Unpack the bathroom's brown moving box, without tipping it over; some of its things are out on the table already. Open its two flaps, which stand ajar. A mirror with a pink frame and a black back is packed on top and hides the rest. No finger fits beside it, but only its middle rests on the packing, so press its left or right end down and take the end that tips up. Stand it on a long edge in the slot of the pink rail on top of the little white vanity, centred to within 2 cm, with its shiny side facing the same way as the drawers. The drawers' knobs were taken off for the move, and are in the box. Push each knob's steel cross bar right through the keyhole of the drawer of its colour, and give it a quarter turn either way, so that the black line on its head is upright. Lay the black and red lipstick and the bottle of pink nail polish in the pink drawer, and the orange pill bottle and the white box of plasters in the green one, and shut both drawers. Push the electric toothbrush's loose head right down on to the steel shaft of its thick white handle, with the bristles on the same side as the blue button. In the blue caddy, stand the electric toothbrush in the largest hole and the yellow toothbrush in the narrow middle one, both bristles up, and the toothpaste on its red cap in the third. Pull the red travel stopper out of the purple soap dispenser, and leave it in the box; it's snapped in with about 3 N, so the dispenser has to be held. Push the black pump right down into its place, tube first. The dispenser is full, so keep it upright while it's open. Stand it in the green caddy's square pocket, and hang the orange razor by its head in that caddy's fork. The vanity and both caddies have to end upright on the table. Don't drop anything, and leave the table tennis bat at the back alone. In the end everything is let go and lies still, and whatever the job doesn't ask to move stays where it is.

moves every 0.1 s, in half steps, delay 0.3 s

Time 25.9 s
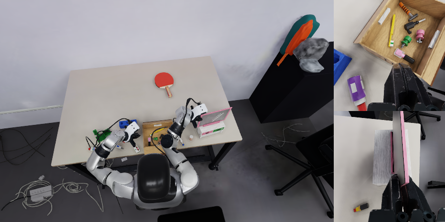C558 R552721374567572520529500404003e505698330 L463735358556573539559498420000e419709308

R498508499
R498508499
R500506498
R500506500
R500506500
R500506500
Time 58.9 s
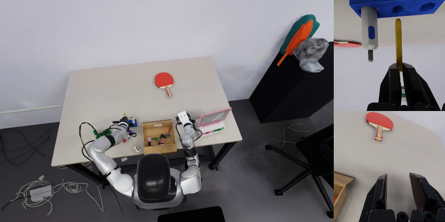C558 R529735393489539591590465526030e537735315 L440737389489552585401496490007e427688318

L496510501501494498494
L498510500
L498510500
L500510502
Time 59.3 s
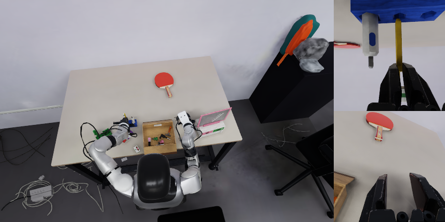C558 R529735393489539591590465526030e537735315 L439739389488552585401498487007e427689319

L500512502
L500512502
L500514500
L500514502
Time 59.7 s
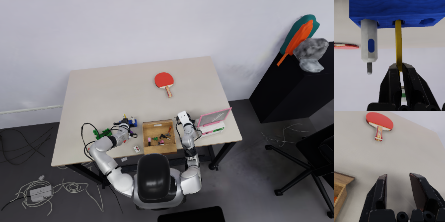C558 R529735393489539591590465526030e537735315 L439741389487552584401498486007e427691320

L500510502
L500510502
L500512502
L502510501
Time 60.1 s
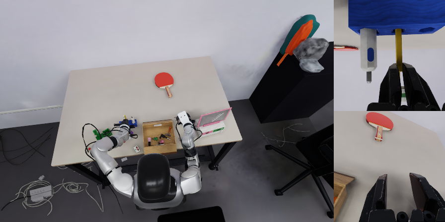C558 R529735393489539591590465526030e537735315 L439744389487552584401498485007e428692320

L500508502
L500512500
L502510500
L502510501
